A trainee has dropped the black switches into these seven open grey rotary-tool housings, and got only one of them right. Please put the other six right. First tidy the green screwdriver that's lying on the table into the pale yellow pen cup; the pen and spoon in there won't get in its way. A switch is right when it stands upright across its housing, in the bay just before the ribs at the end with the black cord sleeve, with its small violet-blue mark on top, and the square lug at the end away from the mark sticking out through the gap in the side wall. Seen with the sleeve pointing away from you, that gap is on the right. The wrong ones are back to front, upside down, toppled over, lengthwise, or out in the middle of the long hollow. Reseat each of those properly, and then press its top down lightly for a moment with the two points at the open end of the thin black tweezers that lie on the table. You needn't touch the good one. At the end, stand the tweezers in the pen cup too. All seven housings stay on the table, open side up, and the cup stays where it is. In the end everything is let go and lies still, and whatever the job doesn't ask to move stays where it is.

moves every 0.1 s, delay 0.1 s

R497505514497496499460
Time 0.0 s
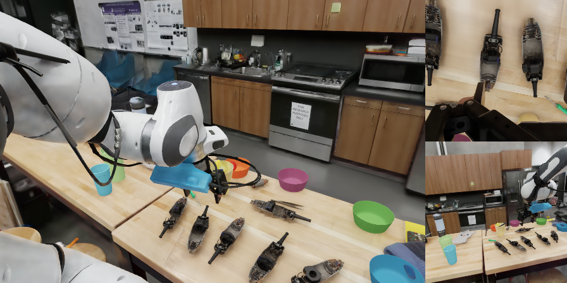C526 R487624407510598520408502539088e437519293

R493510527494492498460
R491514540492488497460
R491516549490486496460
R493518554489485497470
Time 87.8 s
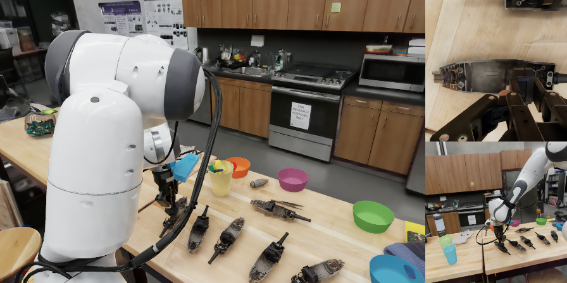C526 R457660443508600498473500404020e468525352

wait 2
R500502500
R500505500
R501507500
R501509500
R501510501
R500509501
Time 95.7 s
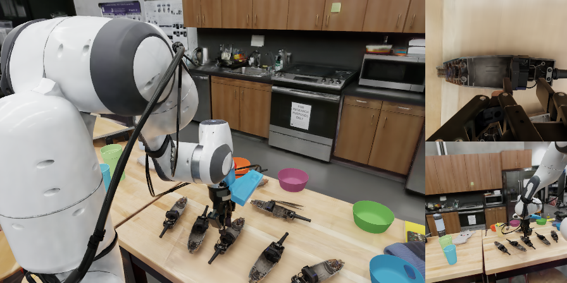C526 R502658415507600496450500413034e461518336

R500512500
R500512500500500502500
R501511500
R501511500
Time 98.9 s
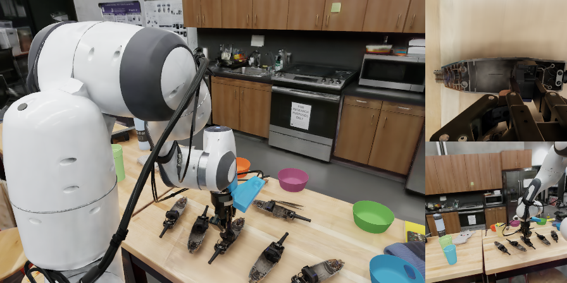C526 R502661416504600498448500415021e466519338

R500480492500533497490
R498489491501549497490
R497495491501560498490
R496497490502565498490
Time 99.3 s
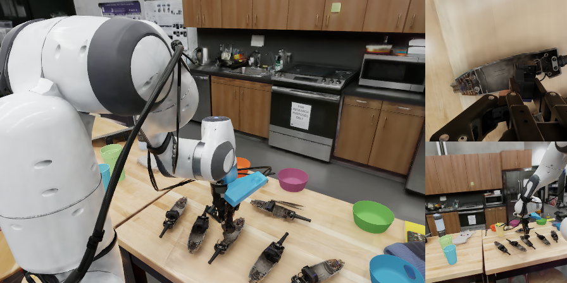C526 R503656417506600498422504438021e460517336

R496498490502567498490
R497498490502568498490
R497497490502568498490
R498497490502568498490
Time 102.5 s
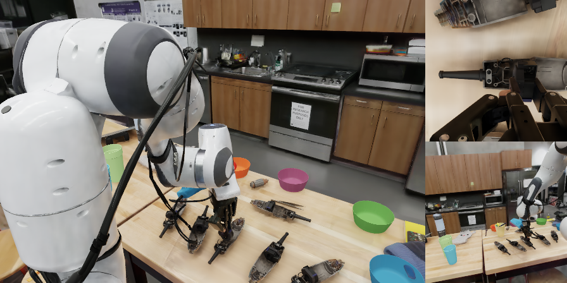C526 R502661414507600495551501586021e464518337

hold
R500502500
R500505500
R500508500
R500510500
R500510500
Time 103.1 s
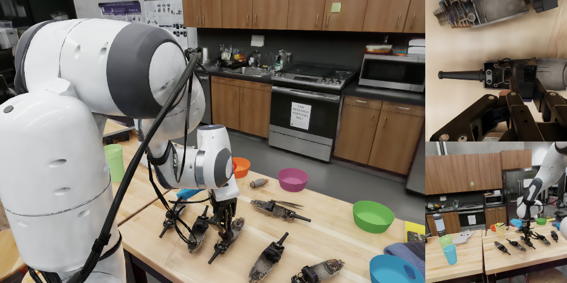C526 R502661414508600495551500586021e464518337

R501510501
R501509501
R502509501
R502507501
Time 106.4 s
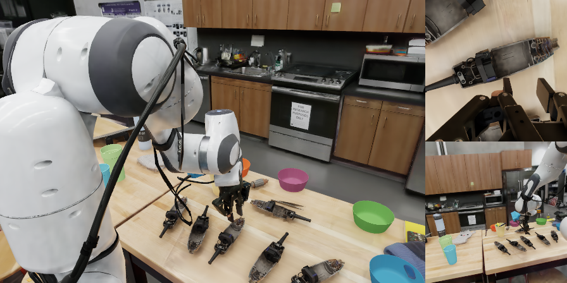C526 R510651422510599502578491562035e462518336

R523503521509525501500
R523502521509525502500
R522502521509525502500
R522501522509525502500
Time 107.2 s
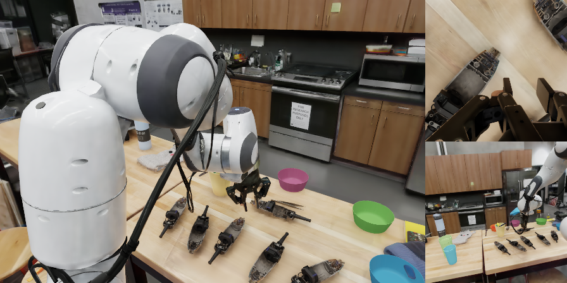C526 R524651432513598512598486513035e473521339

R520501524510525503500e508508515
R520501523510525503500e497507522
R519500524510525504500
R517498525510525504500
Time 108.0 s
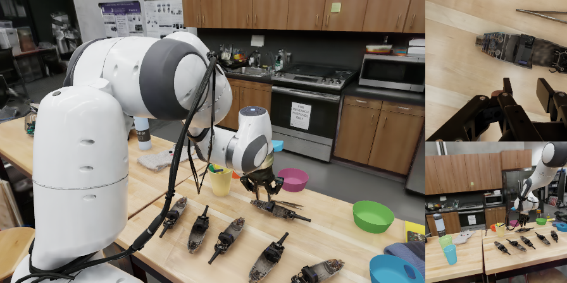C526 R535651443515596522593494462035e470525350

R513508514506513502500
R510510511504508501500
R507511508503506501500
R506511507503505501500e493509518
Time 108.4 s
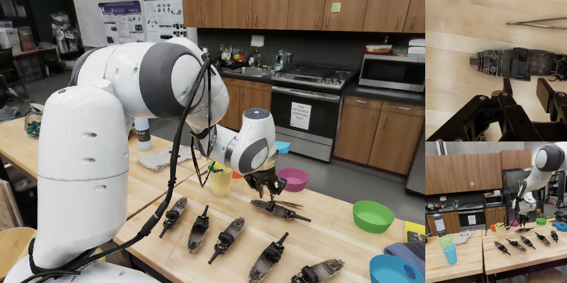C526 R539653446516596524588498452035e468528356

R505509507503504501500e491509518
R504509508503502500500
R504509508
R505507506
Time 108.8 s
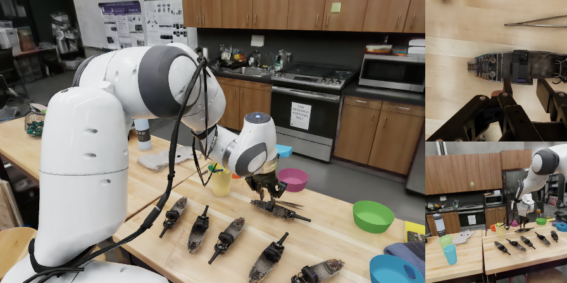C526 R539656447515596524585500448035e467530360

R506504503e494506510
R505501503e494504507
R503499503
R502499503
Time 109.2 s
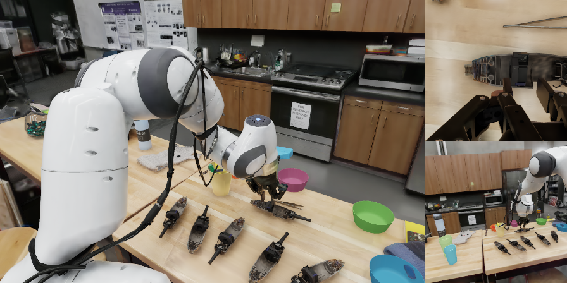C526 R540657448516596525585499448035e466531363

R502499502
R503499501
R502500501
hold
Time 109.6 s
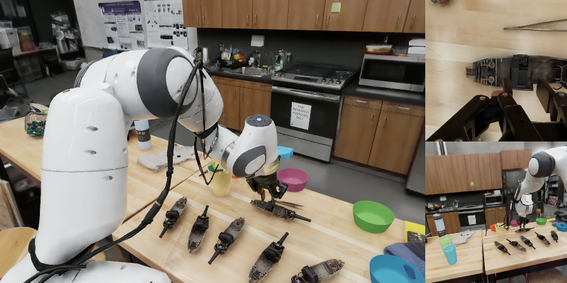C526 R540657448516595526586500448035e465531363

hold
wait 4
R501505500500501500500
R501510501
R501510501
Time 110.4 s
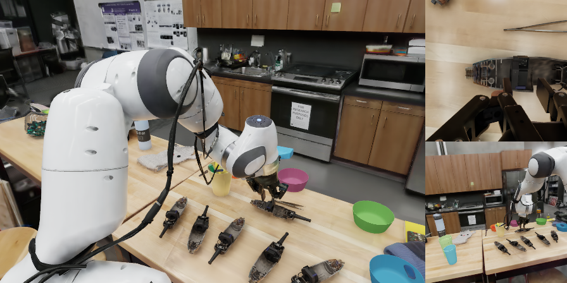C526 R541658449516595526585500448035e465532364

R501511502
R500511504e494509512
R499509504e493508512
R500509504
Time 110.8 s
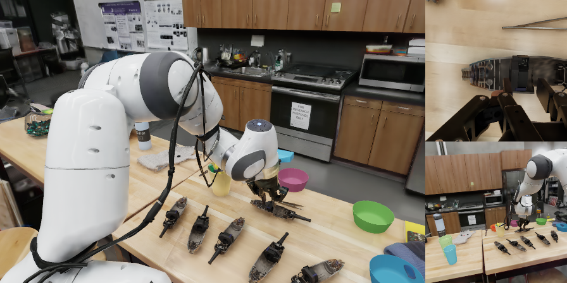C526 R541661449516595526585500447035e465533366

R501509504
R502509503
R503509502
R502506501
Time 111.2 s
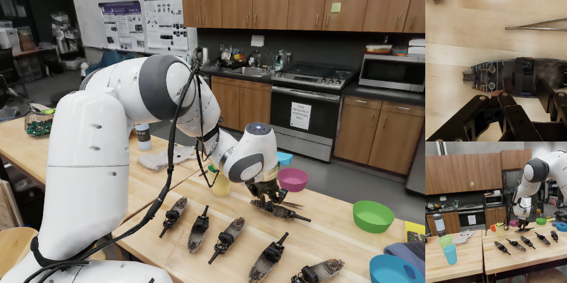C526 R541663450516595526585500448035e464535369

R502504501e497504505
R501501501e497503504
hold
hold
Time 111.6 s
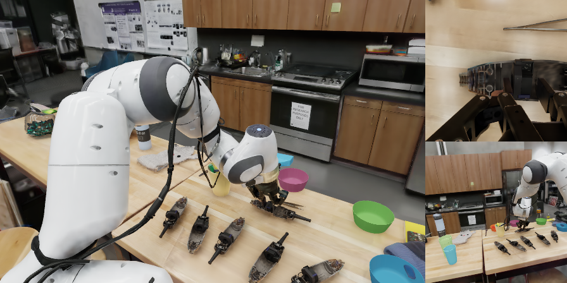C526 R541665450517595526585500447035e464537370

hold
hold
hold
hold
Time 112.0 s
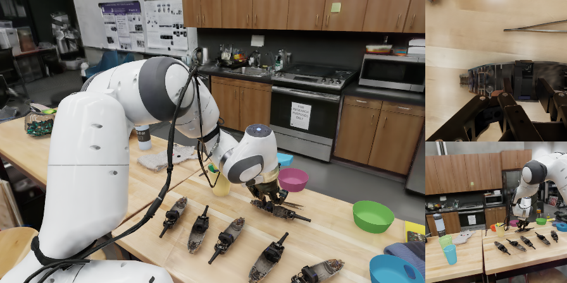C526 R542664450517595526585499448035e463537370

hold
R498501500
hold
hold
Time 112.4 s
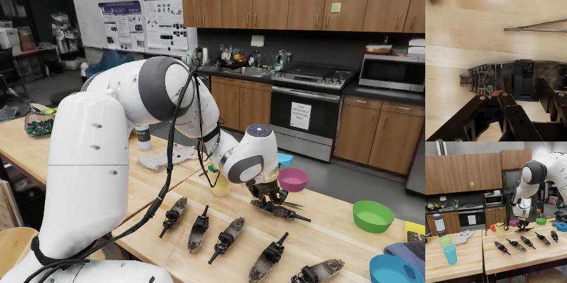C526 R541665450516595526585500448035e463537370

hold
hold
R500500500500500501466
R500500500500500501466
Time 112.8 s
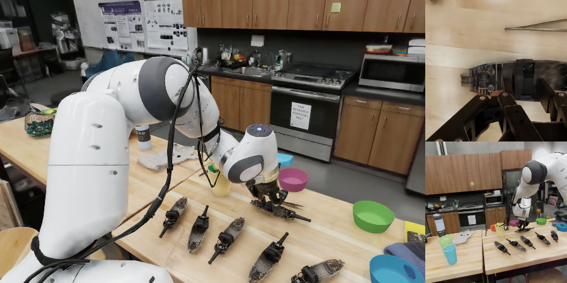C526 R541665450516595526585500448033e463537370

R501499500500500500469
R501499500500500500480
R501496500500500500480
R500491500500500500480
R501479499e489493494
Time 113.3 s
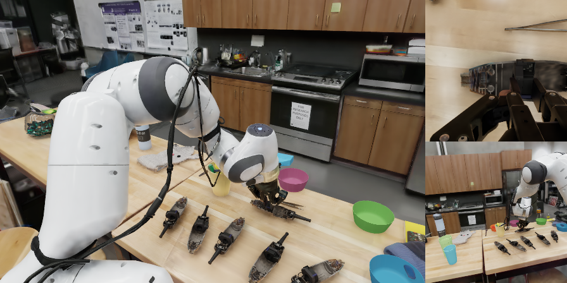C526 R541664450516595526585500448020e463537370

R500468499499498500490e486488489
R502467498495492501490
R503471496491485502490
R507479491487481503490
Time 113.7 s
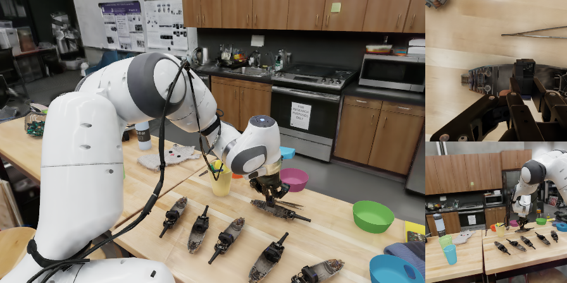C526 R543658450515596524587499451020e460536370

R512484488486479503490
R510490491488464499490
R508495494490449494490
R505499496492438492490
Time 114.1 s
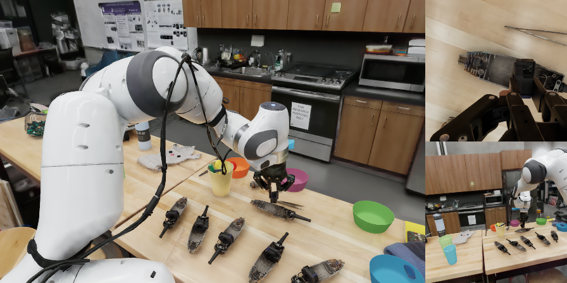C526 R545653449508599515598495479020e462535369

R500501497493433491490
R499499498493431491490
R499495498494430491490
R499492499495429491490
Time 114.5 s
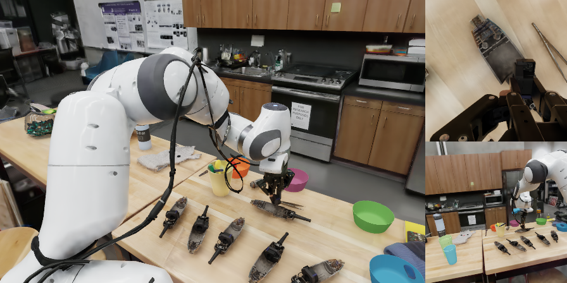C526 R546655448507599511588489546020e466535368

R499491499496429491490
R499491498497429490490
R500492498497429490490
R499493498497429489490
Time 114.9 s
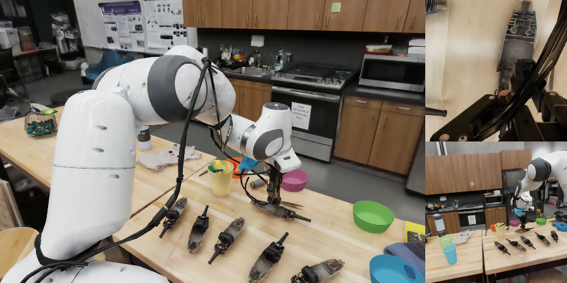C526 R546655448506599511534488593020e470535366

R499493498497428489490
R498493498497428489490
R498493497496428489490
R502494495495444493490
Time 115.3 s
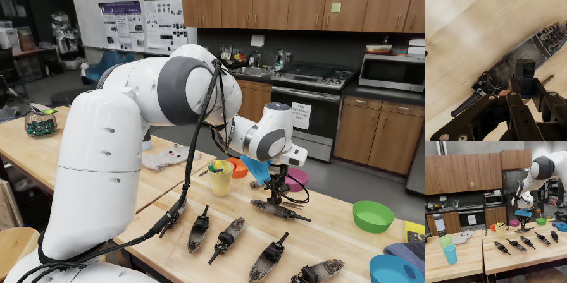C526 R546655448505599511461492592020e474534364

R505494493493459497490
R508496492491469501490
R511497493489474503490
R511499497492482502490
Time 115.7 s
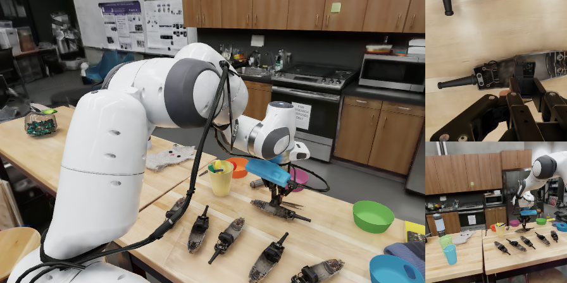C526 R546655446502600507425497566020e476534362

R510504500495489500490
R508509502496493499490
R505511501497494499490
R505510501497495499490
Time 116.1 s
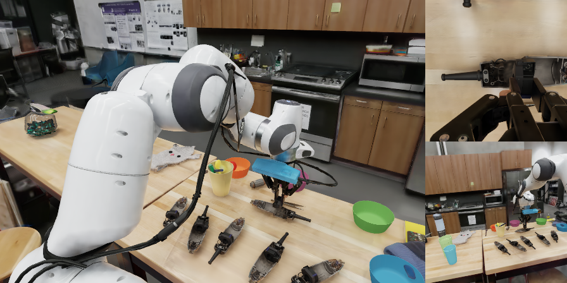C526 R548656445499600502418498557020e479537364

R505509500497495499490
R506508500497496499490
R505504500498497499490
R505502500498498498490
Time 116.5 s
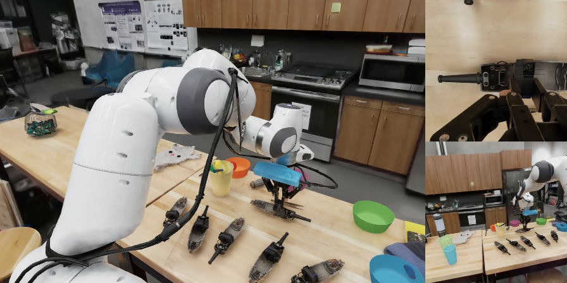C526 R549659445498600500416498555020e480538365

R504499500
R503498500
R503498500
R503498500
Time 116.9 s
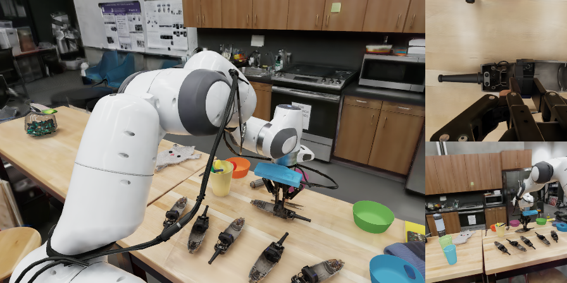C526 R549659445498600500416499554020e480539366

R502499500
hold
hold
hold
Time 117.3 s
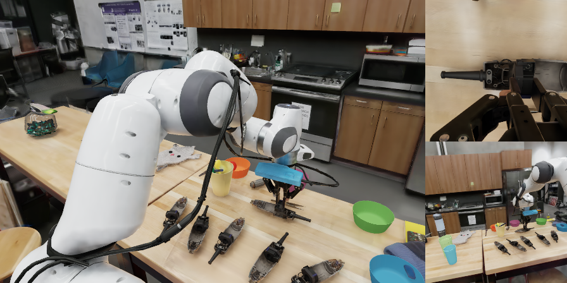C526 R550659445500600499415500552020e481539365

hold
hold
hold
hold
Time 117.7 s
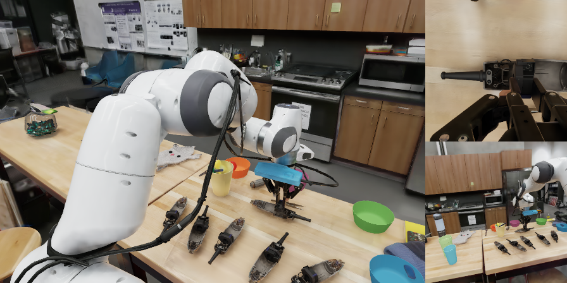C526 R550659445500600499415501553020e481539365

hold
R500503501
R501506502
R501508502
R501510502
R501510503
R502510503
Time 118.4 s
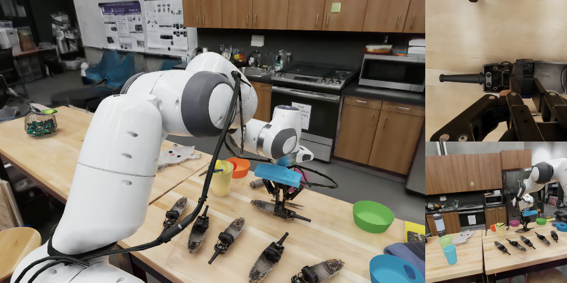C526 R549661445499600498415501553020e481540366

R502509503
R503509504
R503507504
R503505505
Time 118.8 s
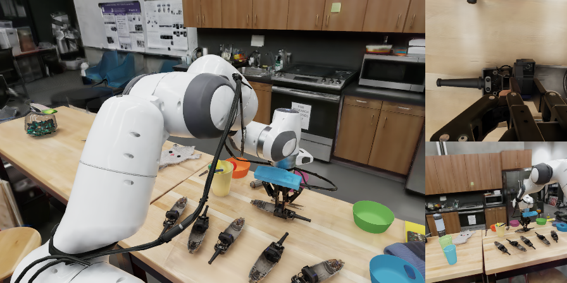C526 R549663444499600497415501553020e481541367

R503503505
R503502505503500499490
R503502504503500499490
R502503503
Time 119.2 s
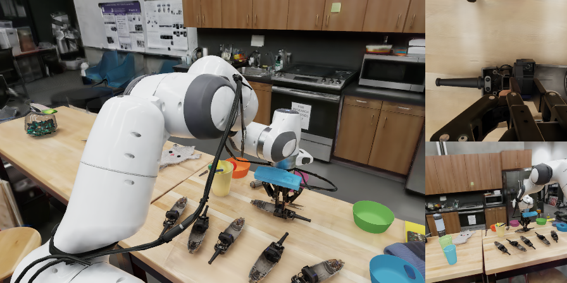C526 R549663445499600497415501553020e482541367

R501502502
R499502501
hold
R498500500
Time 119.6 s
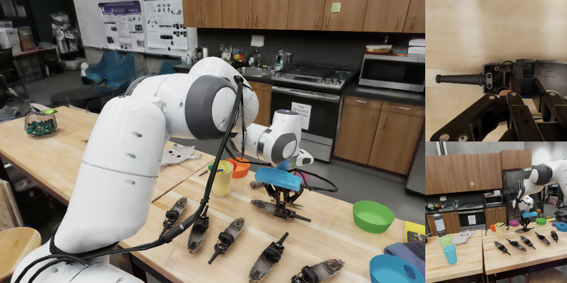C526 R550664446500600499416501553020e482542367

R498499499
R498499499
R498500499
R499500498
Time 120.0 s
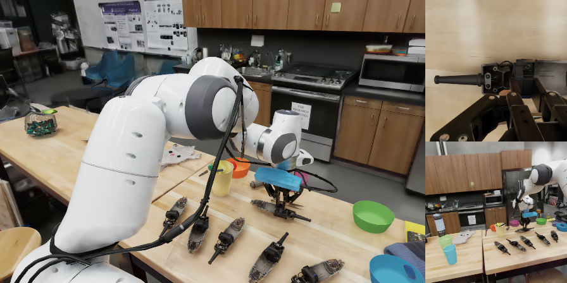C526 R550664446500600499416500554020e482542367

R499499498
R499499498
R499499498
R499499498
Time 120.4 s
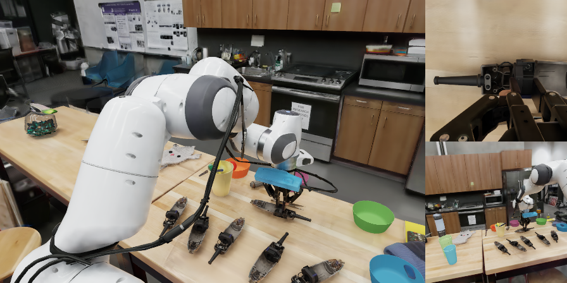C526 R550664446500600499416500554020e482542367

R499499498
R499499499
hold
hold
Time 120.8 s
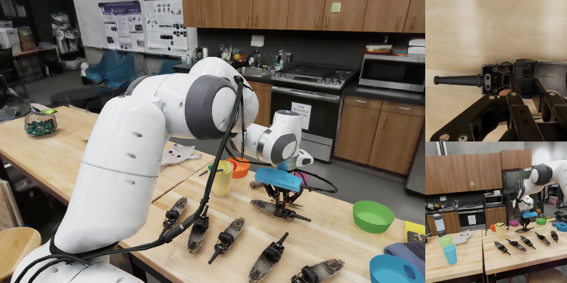C526 R550664446500600499415500553020e482541367

hold
hold
hold
hold
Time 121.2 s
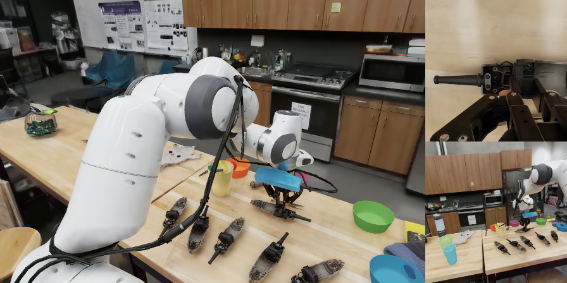C526 R550664446500600499415500553020e482541367

hold
R500499500500500500514
R500499500500500500514
R500499500500500500514
R500499500500500500507
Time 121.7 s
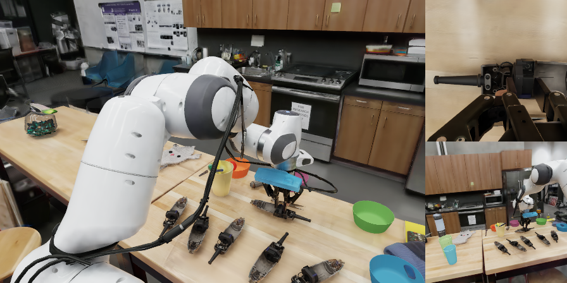C526 R550664446500600499415500553031e482541367

R500494500
R500489500
R500479500
R499470499
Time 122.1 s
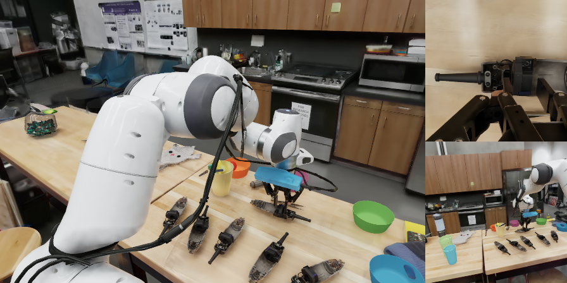C526 R550662446500600500415500553035e481540366

R488467495498505498500
R478467492498510495500
R465478488497516492500
R456488484497520489500
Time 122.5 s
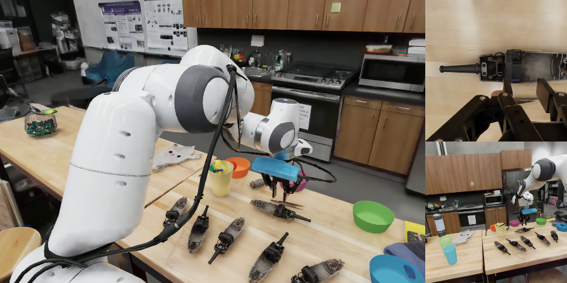C526 R547654447502600502418501557035e478536363

R465496486498517490500
R465499486499518489500
R466500485500520488500
R476499487501516489500
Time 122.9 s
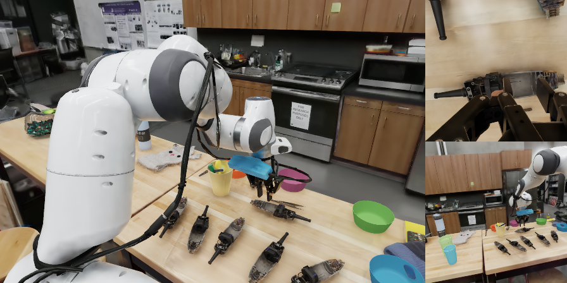C526 R535652444510600499429508570035e470530359

R471498488502517489500
R468497488503519488500
R475496490502516489500
R470496491503517489500
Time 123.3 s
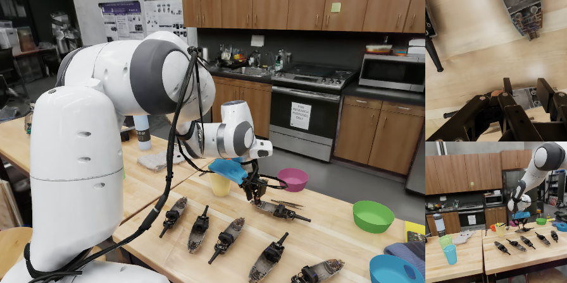C526 R525653441519598497443513581035e464526356

R467496491505519488500
R476496492504516489500
R472496492505517489500
R469495492507518487500
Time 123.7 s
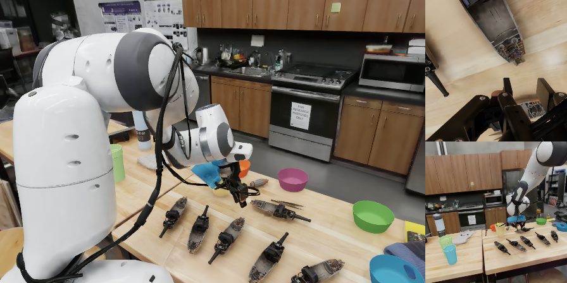C526 R514653439527596496458516589035e459523352

R478495494506515489500
R472495493507516489500
R470495492507518488500
R479494493506515489500
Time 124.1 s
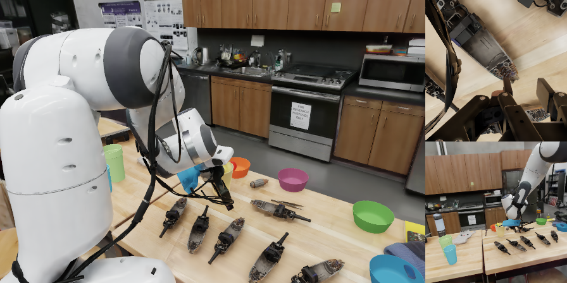C526 R504653437536593496473514595035e456521349

R475494492506516488500
R472493492507518487500
R480492494506515488500
R475492494507516487500
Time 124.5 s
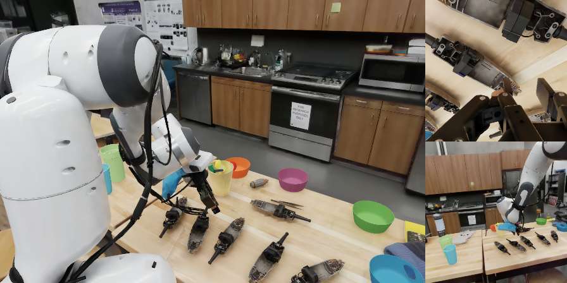C526 R493654434543590496489510599035e453520346

R473492494509518486500
R479492495508515488500
R478492496508513488500
R481492497508513488500
